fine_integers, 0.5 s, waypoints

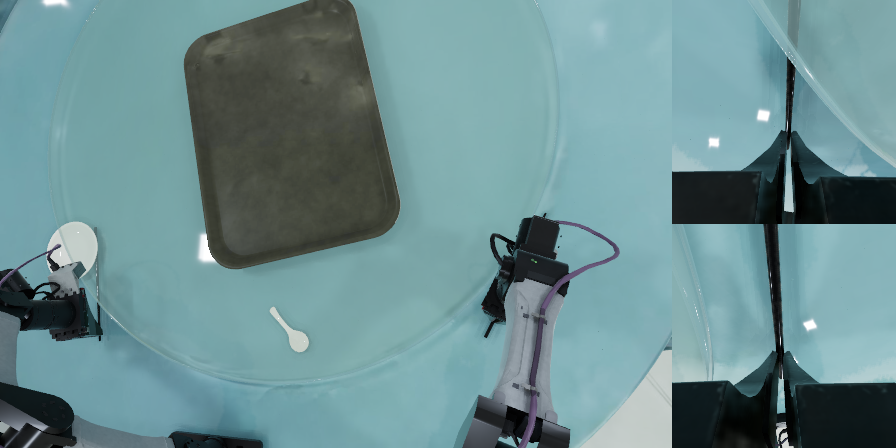R 298 -314 -6, -10 3 -99, -44 -90 1, 5. L 230 531 -4, 0 1 -100, 24 -97 -1, 3. Camera 304 -209 909, 17 22 -96, 4 -98 -21
29762,-31406,-559,-30454,7114,1651,512,23002,53060,-365,-31101,-3714,-34,344

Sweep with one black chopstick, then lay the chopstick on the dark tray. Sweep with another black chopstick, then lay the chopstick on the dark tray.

28124,-32884,-766,-30036,7347,2630,0,23660,55269,-192,-30297,-8355,-290,0
